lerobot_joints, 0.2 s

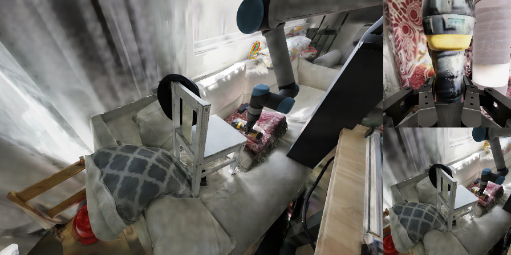R joints -182 11 110 -211 -90 1, 317 121 174, 0 0 -100, -5 -100 0, 38. Camera 123 820 822, 52 -51 -68, -74 -67 -6
{"j1.pos": -182.2, "j2.pos": 11.3, "j3.pos": 110.3, "j4.pos": -211.3, "j5.pos": -90.0, "j6.pos": 0.7, "grip.pos": 45}

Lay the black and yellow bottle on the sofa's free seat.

{"j1.pos": -184.4, "j2.pos": 3.5, "j3.pos": 120.1, "j4.pos": -213.4, "j5.pos": -90.0, "j6.pos": -2.8, "grip.pos": 1}
